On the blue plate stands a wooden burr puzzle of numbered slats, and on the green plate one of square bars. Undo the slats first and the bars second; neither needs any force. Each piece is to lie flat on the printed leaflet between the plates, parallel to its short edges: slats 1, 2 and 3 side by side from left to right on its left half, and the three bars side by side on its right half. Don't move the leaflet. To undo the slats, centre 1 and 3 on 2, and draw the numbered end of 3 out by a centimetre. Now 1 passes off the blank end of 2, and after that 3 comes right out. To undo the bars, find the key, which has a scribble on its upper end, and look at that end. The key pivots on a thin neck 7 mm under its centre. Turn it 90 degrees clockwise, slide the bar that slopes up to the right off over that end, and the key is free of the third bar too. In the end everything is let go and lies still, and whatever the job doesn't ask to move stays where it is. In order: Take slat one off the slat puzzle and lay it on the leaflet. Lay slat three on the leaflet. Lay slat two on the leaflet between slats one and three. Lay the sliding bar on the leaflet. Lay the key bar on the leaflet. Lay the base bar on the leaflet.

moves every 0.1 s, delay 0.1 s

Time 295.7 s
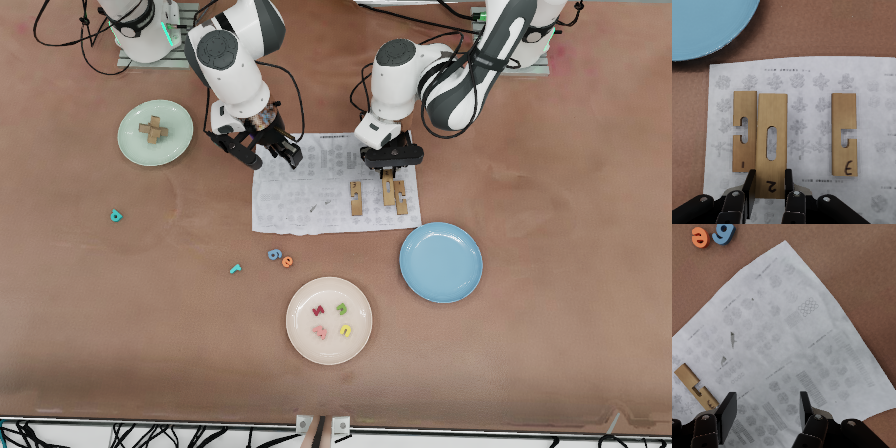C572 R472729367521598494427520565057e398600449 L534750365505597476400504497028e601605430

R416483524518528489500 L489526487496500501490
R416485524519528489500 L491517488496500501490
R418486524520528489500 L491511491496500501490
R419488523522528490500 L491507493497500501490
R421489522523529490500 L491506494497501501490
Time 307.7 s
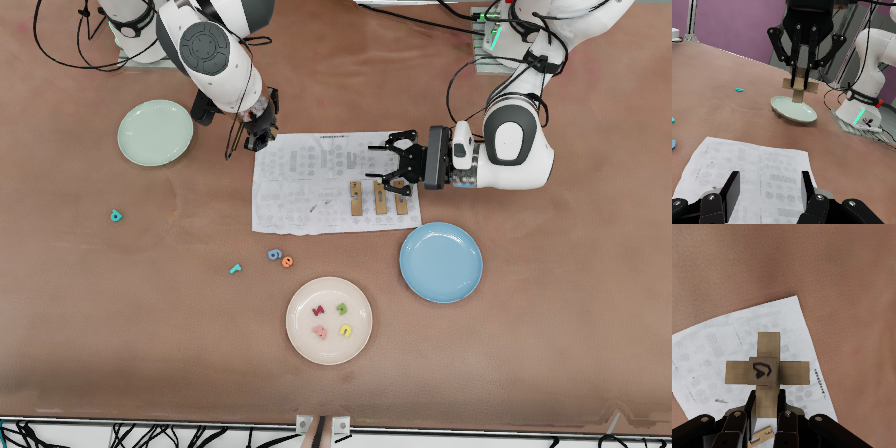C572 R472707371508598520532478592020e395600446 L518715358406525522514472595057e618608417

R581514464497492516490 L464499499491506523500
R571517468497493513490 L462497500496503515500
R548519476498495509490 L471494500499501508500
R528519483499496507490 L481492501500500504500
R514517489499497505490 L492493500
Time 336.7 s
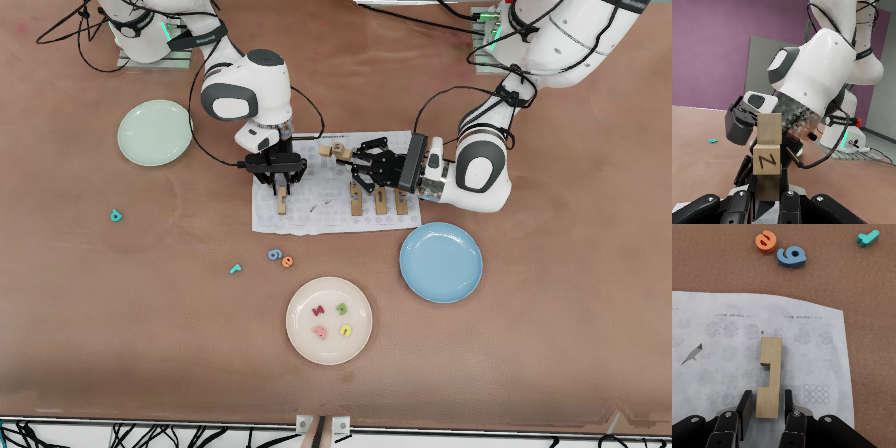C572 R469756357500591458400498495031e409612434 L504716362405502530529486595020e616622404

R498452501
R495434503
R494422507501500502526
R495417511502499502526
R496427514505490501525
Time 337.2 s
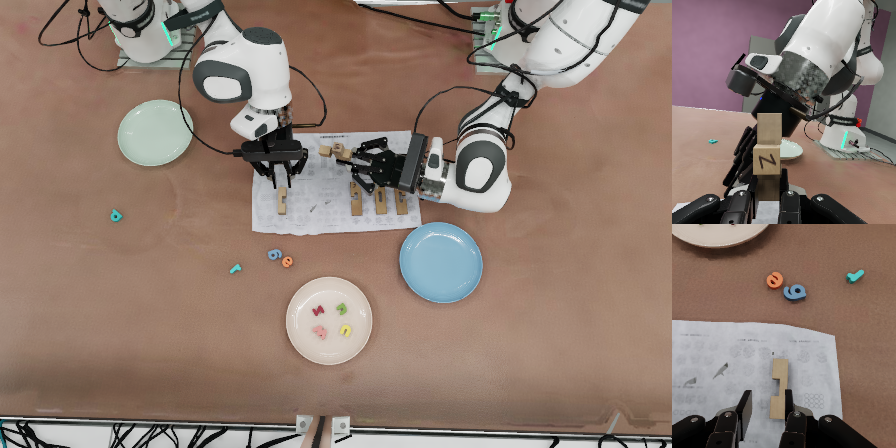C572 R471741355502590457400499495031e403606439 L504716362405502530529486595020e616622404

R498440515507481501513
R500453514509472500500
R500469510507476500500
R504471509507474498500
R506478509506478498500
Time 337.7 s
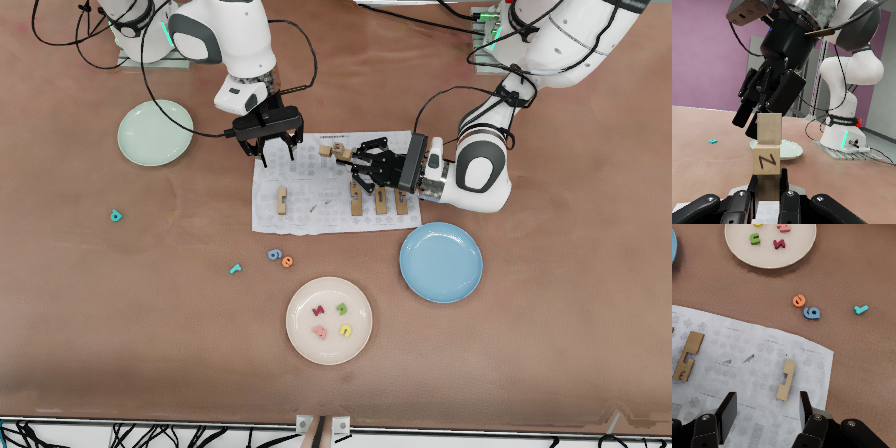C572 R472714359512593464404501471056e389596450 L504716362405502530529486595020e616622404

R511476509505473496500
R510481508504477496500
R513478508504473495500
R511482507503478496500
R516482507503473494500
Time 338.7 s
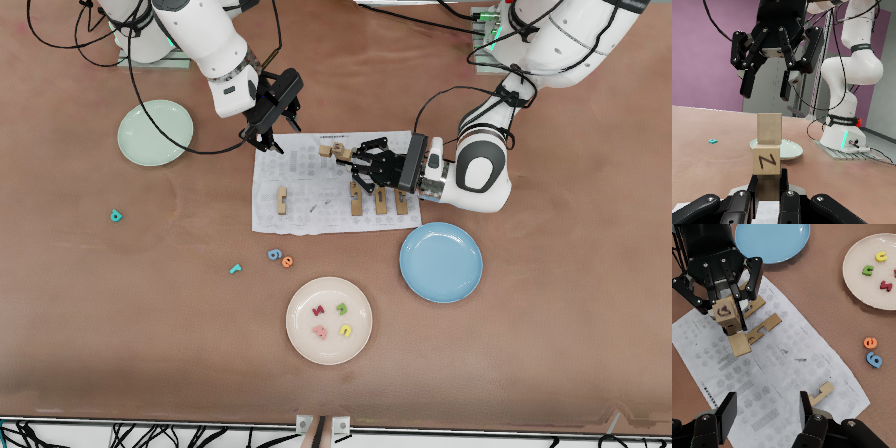C572 R480701363537591484440511420056e385594455 L504716362405502530529486595020e616622404

R538504497499472489500
R532508495501483492500
R526508495502491494500
R520506494503495496500
R517502495503497496500
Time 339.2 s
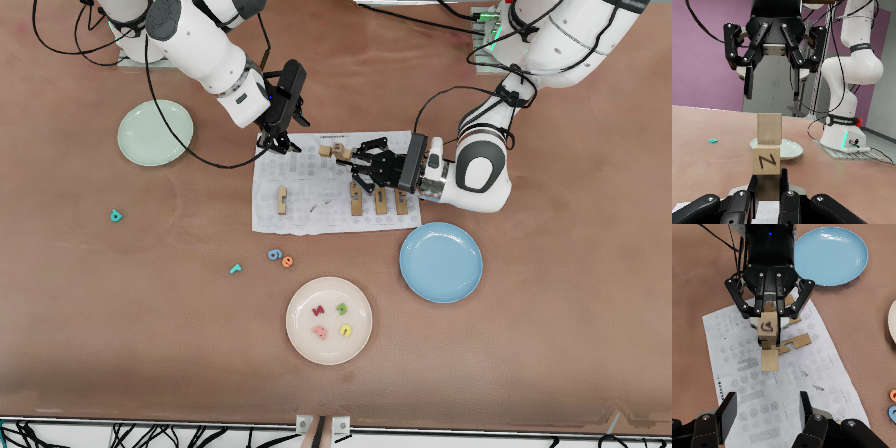C572 R487700364549587495470512405056e387595451 L504716362405502530529486595020e616622404

R515500496503498496500
R514500496503498496500
R512502496502499497500
R508503496
R505503497
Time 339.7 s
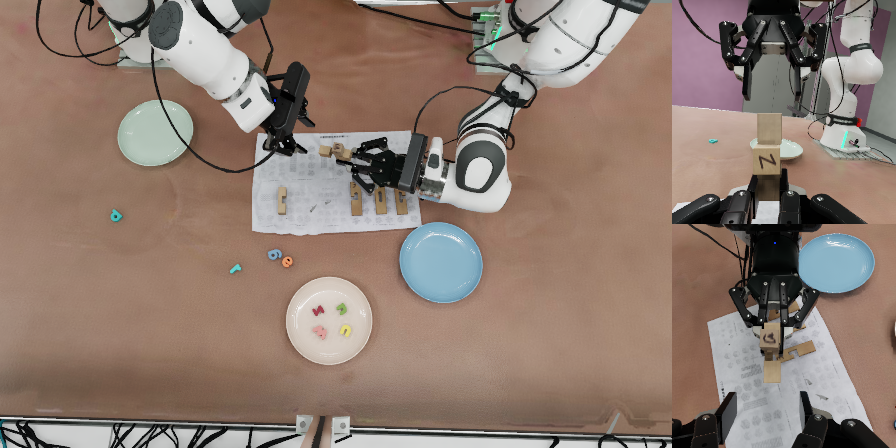C572 R490700364552586498472514405056e388596449 L504716362405502530529486595020e616622404

R502501499
hold
R499498502
R498498502
R498498502
R497498502
R497498502
R497498502
R497498502
R497499502
R497499502
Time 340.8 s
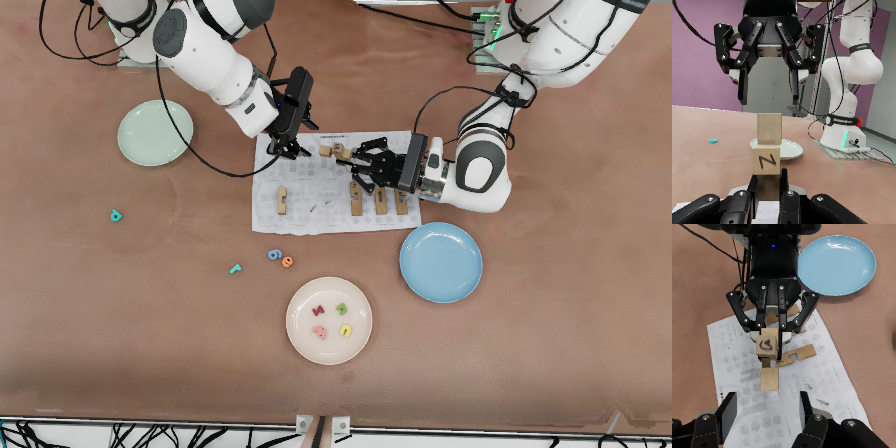C572 R491701363552585498473515405056e389597447 L504716362405502530529486595020e616622404

R497500502
R497501503
R497501503
R498501502
hold
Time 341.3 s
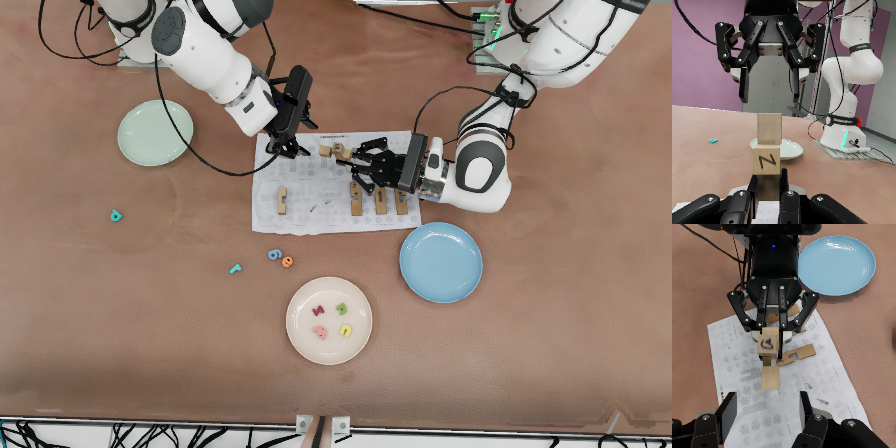C572 R491700363552585498473515405056e389597448 L504716362405502530529486595020e616622404

hold
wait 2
R502506500499499500500
R504511500498499501500
R507516500
R511519498
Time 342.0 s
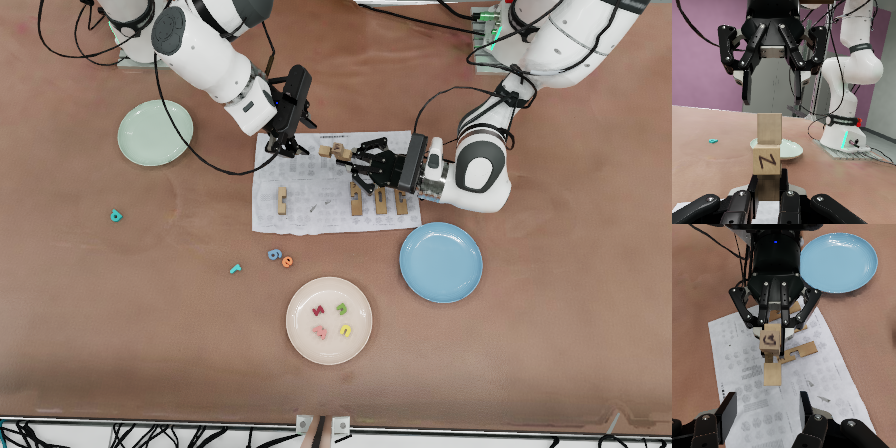C572 R490701364552586499473515405056e389596448 L504716362405502530529486595020e616622404

R515522495
R517524493
R518524492
R519523491
R520519491
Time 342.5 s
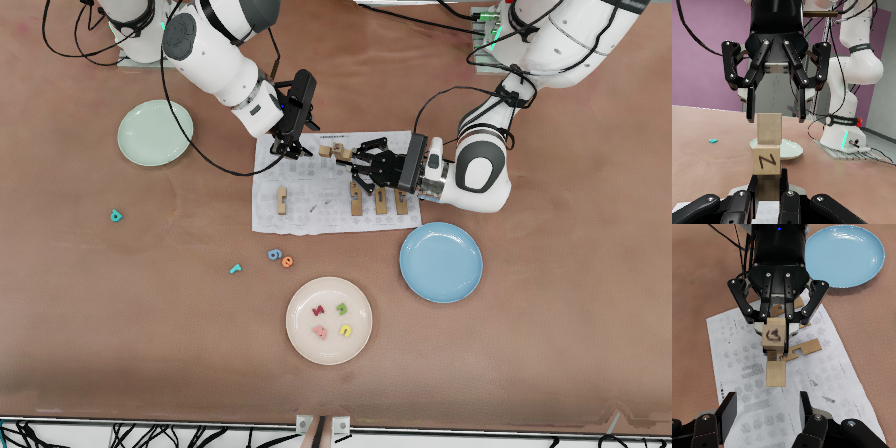C572 R492707365551586499473514405056e390598446 L504716362405502530529486595020e616622404

R520516490
R520513489
R520511488
R518508488
R517507489
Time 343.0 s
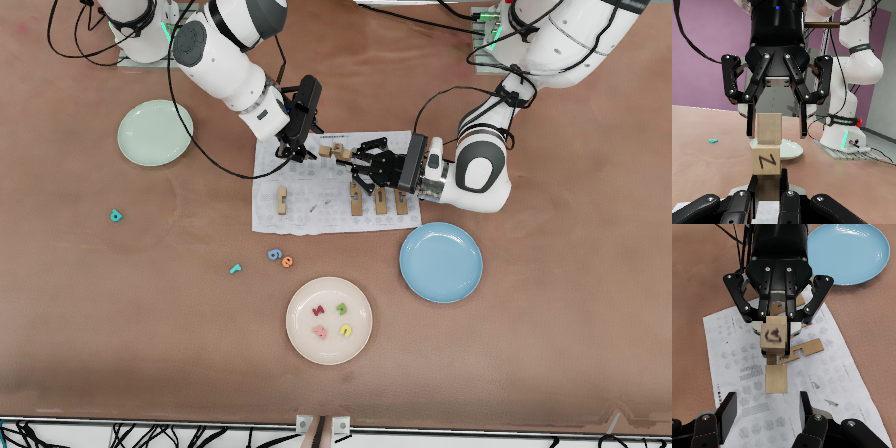C572 R494710366550586499473514405056e392599444 L504716362405502530529486595020e616622404

R515506489
R515506489
R514506489
R514506490
R512506491
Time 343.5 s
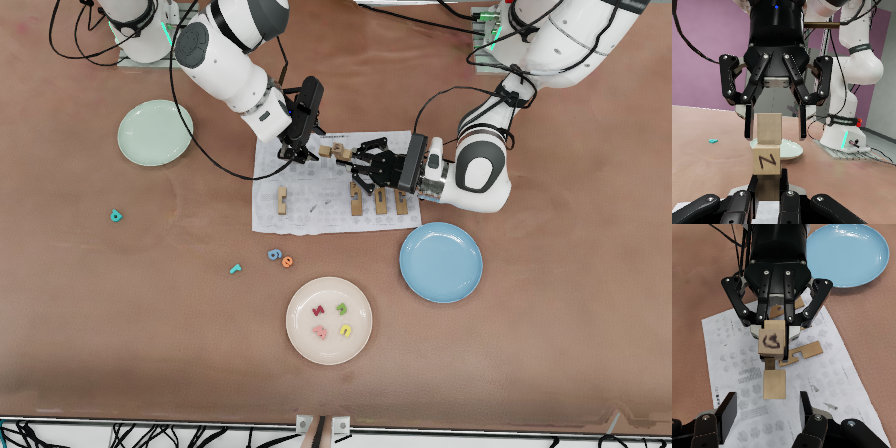C572 R495711365551586498473514405056e393600443 L504716362405502530529486595020e616622404

R509505493
R504503495
R500501497
R497498499
R496498501
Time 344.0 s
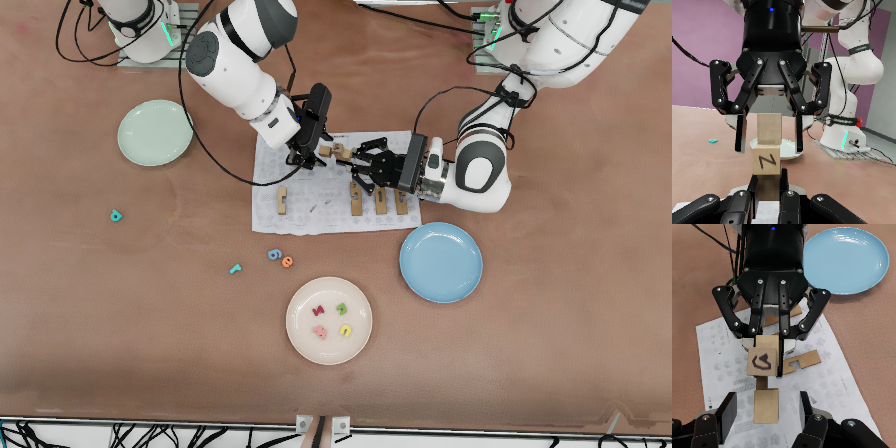C572 R499713363552585497473513405056e395602440 L504716362405502530529486595020e616622404

R496498501
R496498502
R496498502
R497498503
R497498503
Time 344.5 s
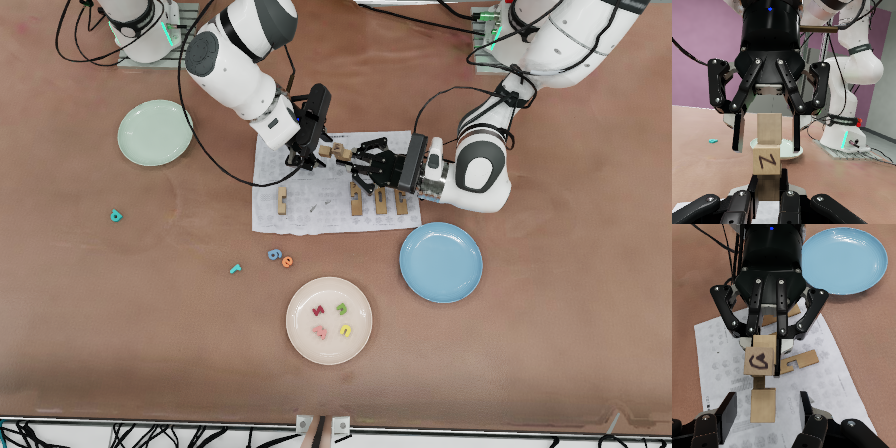C572 R499713362552586497474513404056e395602440 L504716362405502530529486595020e616622404

R497498503
R497498503
R497499503
R497500504
R497501504
R498501503
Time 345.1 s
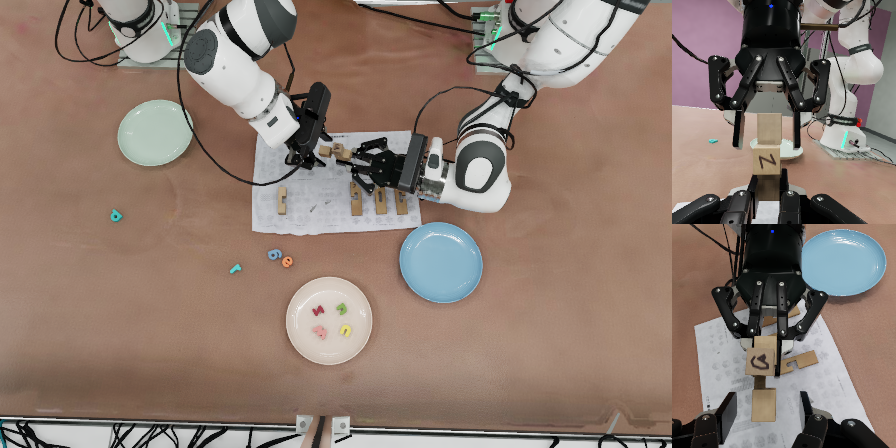C572 R498712362552586497474512404056e395601441 L504716362405502530529486595020e616622404

R499501502
hold
hold
hold
hold
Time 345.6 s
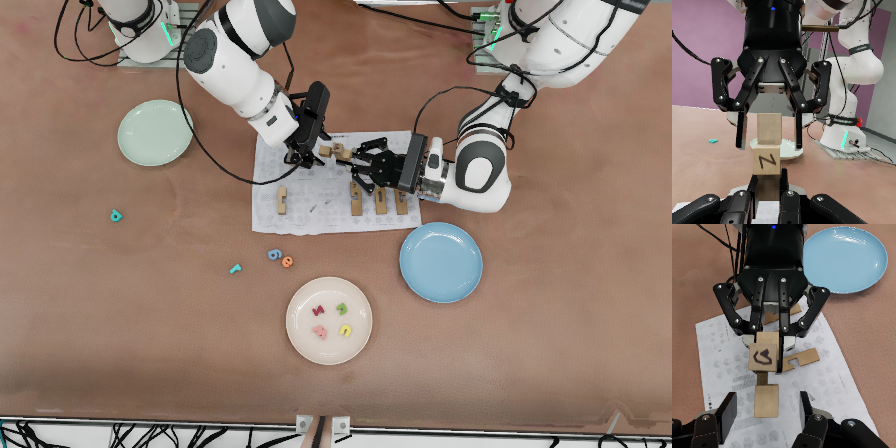C572 R498712363551586497473512404056e395601441 L504716362405502530529486595020e616622404

R500500500501500500460
R500500500500500500460
R500499500500500500460
R500499500500500500460
R500499500500500500474
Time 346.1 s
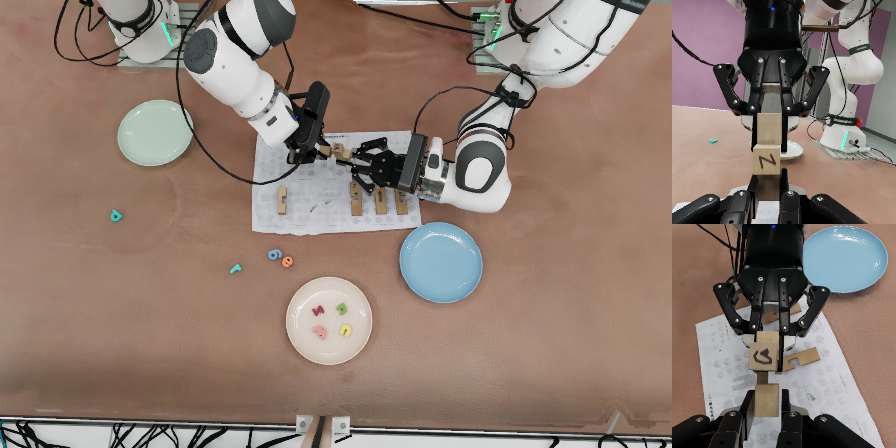C572 R498712363551586497473513404023e395601441 L504716362405502530529486595020e616622404

R500500500500500500480
R500500500500500500480
R500500500500500500480
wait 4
R501499502
R502499503
R503499507
R504498509
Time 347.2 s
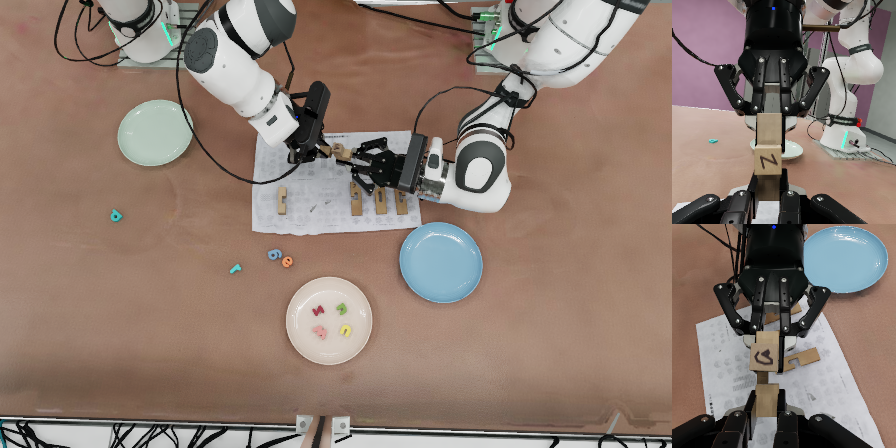C572 R498712363551586497473513405020e395601441 L504716362405502530529486595020e616622404

R504498512
R504498514
R505498516
R505498517
R506498517
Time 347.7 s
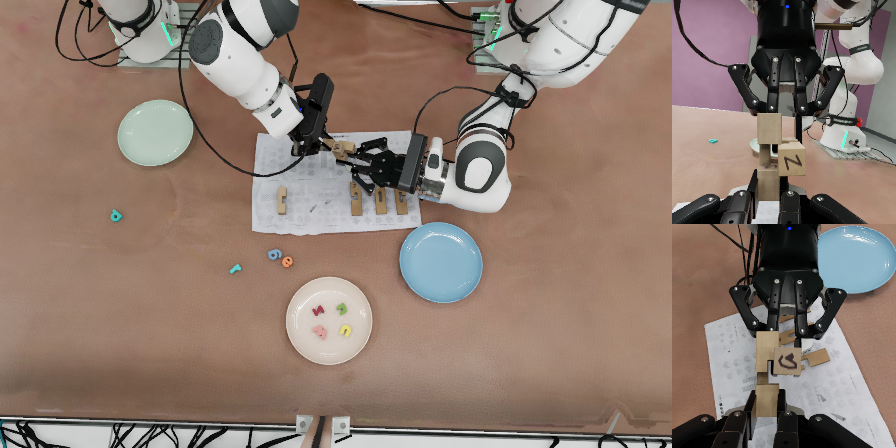C572 R500711368551586498474514404020e395600443 L504716362405502530529486595020e616622404

R506498517
R506498513
R505498510
R503499505
R502500502
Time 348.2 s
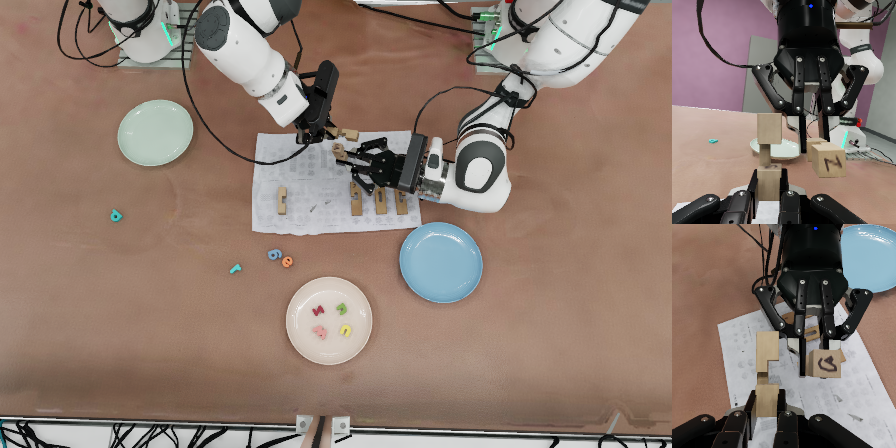C572 R502710373551586499474514404020e394599446 L504716362405502530529486595020e616622404

hold
R501501498
R502501498
R502500498
R502501499
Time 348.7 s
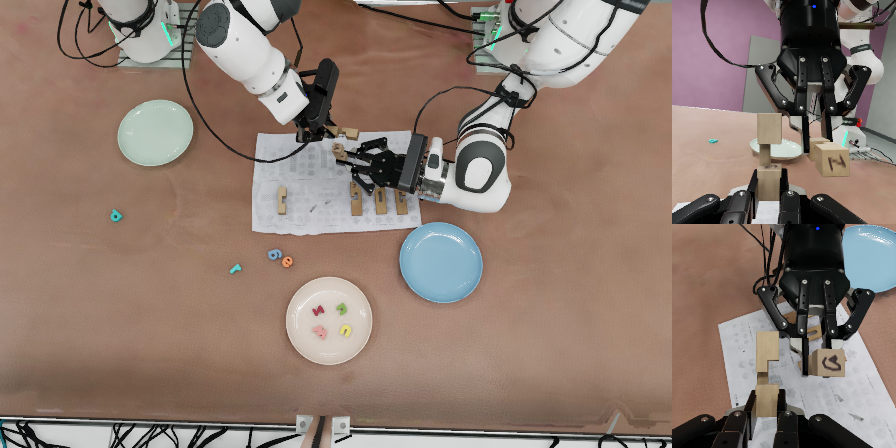C572 R502710374551586499474514404020e394599446 L504716362405502530529486595020e616622404

hold
hold
hold
hold
hold
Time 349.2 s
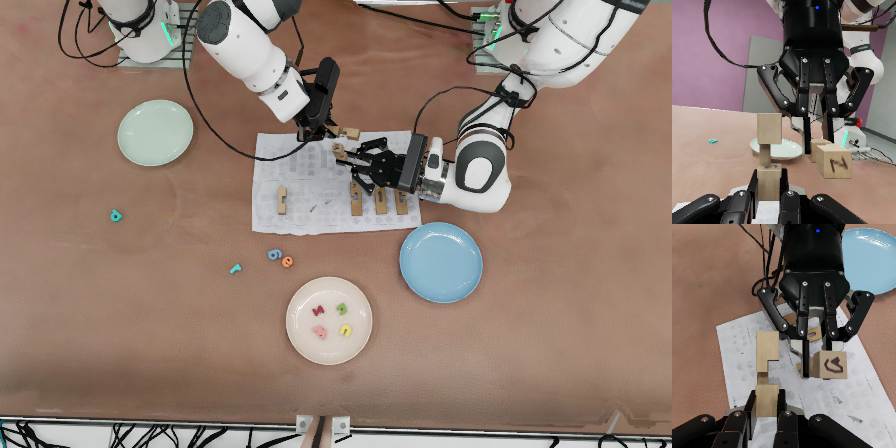C572 R502710374551586497473512404020e394599446 L504716362405502530529486595020e616622404

hold
hold
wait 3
L509501498505500492490
L518502496510499484490
R491502499501501501490 L529503492516497473490
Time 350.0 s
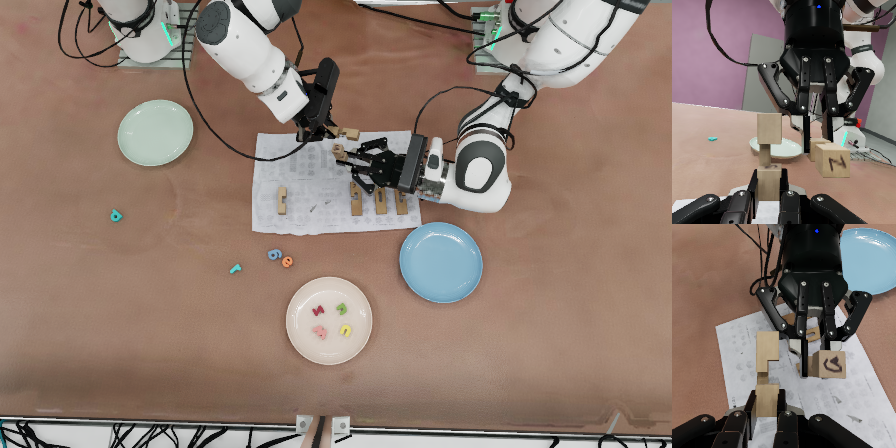C572 R502710374551586497473512404020e394599446 L504717362405504530529482594020e616621405

R482504497502504501490 L537500490519495465490
R476510495504514505490 L539500491520492461490
R472513493507523509490 L537500494520489459490
R470520490508534512490 L532503496520486459490
R473524489507538513490 L528507498519484459490
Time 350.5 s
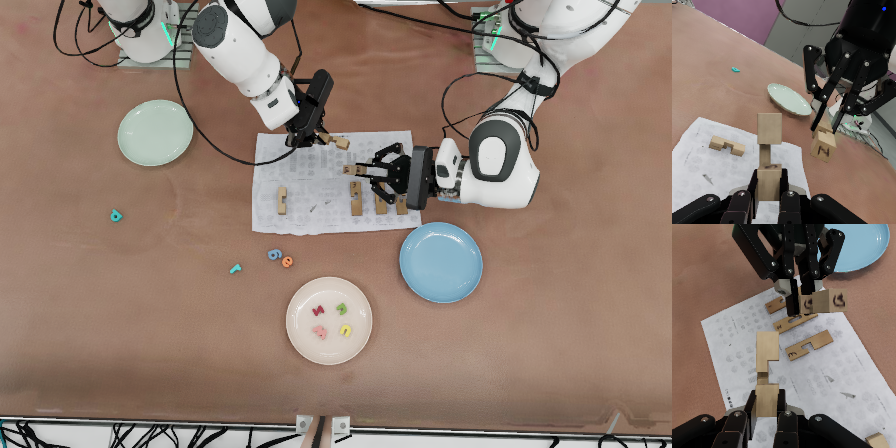C572 R496714371545589494458515411020e394599446 L515719355411537528506449586020e616612413

R481520492504530509490 L520505500512488471490
R484528489503533509490 L517507499511485472490
R485536484503535509490 L518511497512482470490
R488533484502529508490 L516510498509486476490
R490543481500532508490 L514507497509483475490
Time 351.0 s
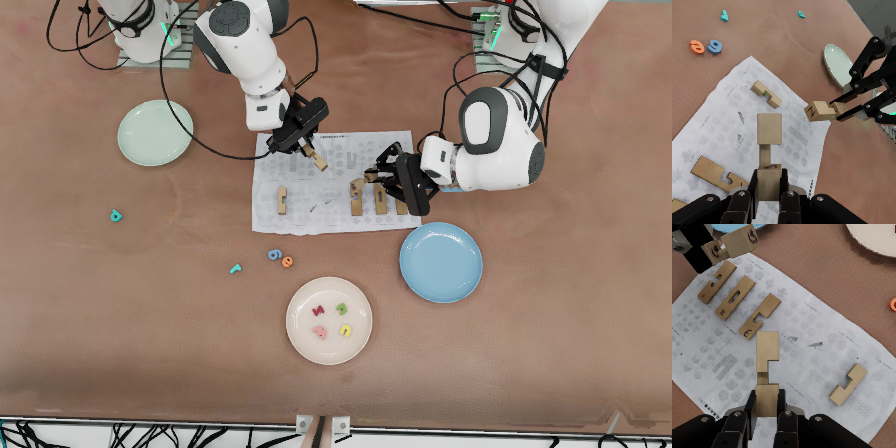C572 R487722368527595484422512439020e396600446 L521722353428566523467439572020e613606422

R492550477499537508490 L514508495509480472490
R495555475497541508490 L514510492509474467490
R499559474495541508490 L510509490508471465490
R503556476495531506490 L505508489505469466490
R505552478495522505490 L504508488503467467490
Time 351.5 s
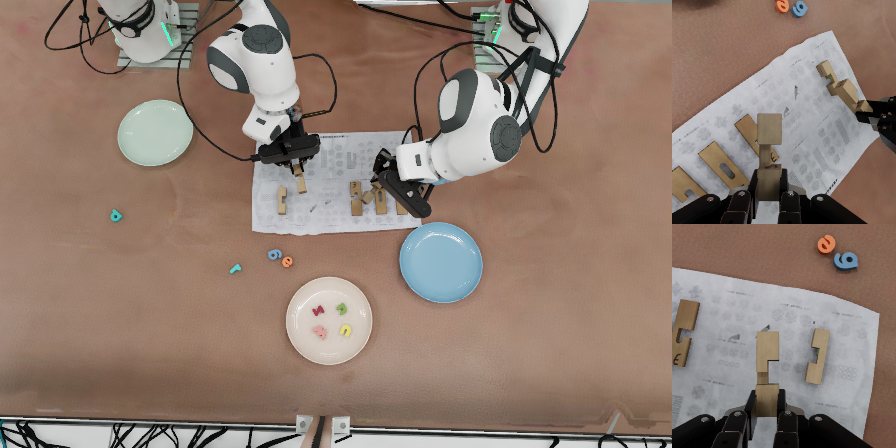C572 R481740364508597476401504484020e407606444 L526727351454588515426453548020e608605426

R505543480496511503490 L503509487500466468490
R505535481496505502490 L503512485498465468490
R504525483496502502490 L502513486497469472490
R504518486497500501490 L502513488497473475490
R505510488497500501490 L502510489498483484490
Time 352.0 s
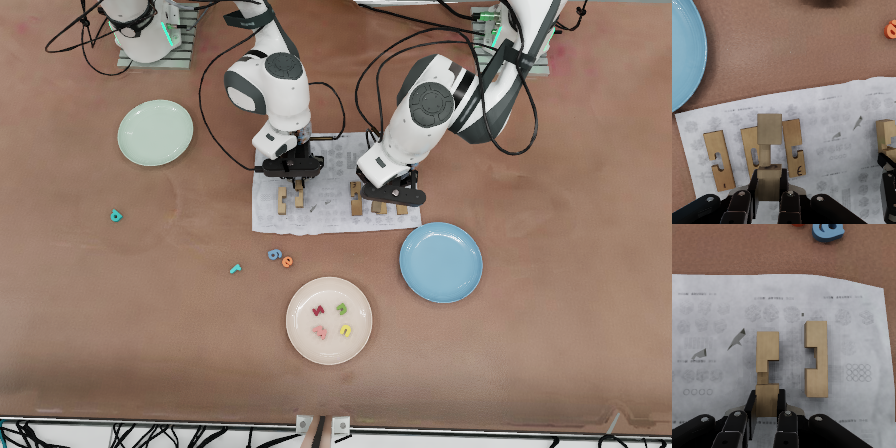C572 R480755361501597474400501499020e418615441 L526730349489599502401489509020e599607430

R505505489497499501490 L504507490499491490490
R505502490497499501490 L506503492500496495490
R505501490497499501490 L508501494501498496490
R504501490 L508499496501499496490
R504502490 L506498498501500497490
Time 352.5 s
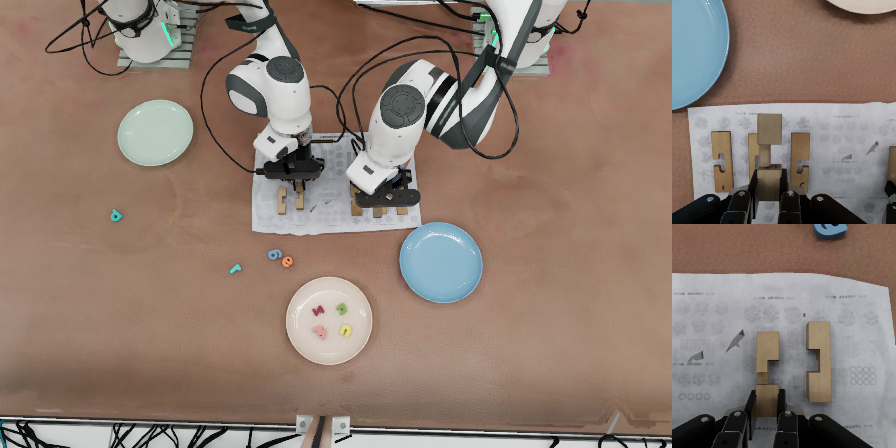C572 R481756361501597474400501499020e419616440 L526732347497600500400497497020e594610429

R504502492 L503499498
R503503495
R502502497
hold
hold
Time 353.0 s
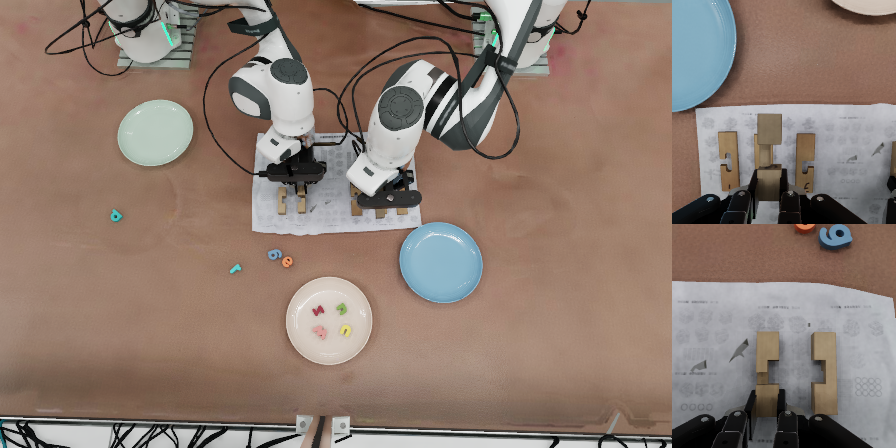C572 R482757359500596472400499498020e421618440 L527732346500600500400500497020e593610429

hold
R499498501
R499499501
R499499502
R499499502
R499499502
R499499502
R499499502
R499499502
R499499502
R499499502
R499499502
R499499502
R499499502
R499499502501500500514
R499499502501500500511
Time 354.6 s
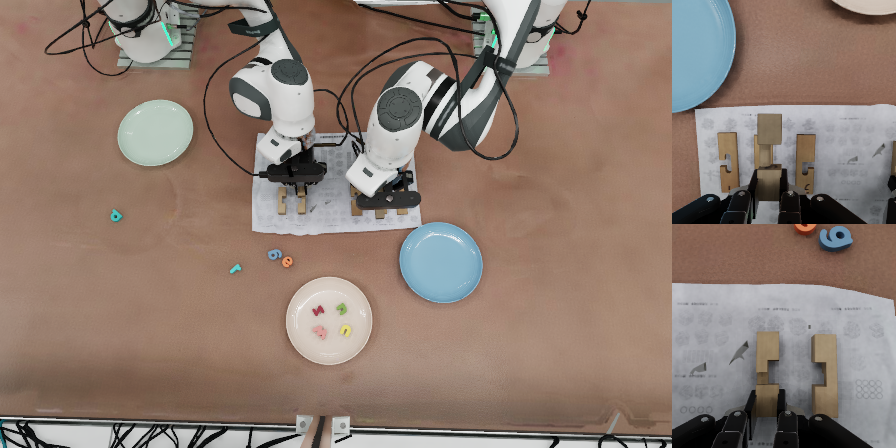C572 R482757358500596471400499498020e421618440 L527732346500600500400500497020e593611429

R499499502501500500511
R499499501501500500506
R498499501
R498500501
R498500501
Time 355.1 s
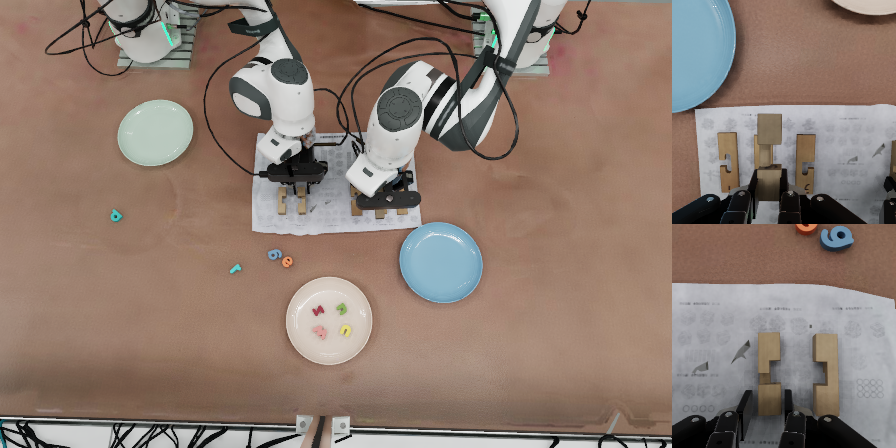C572 R482757358500596471400500498030e421618440 L527732346500600500400500497020e593611429

hold
hold
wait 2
R498488500
R497476500
R487458500 L489504505499500499490
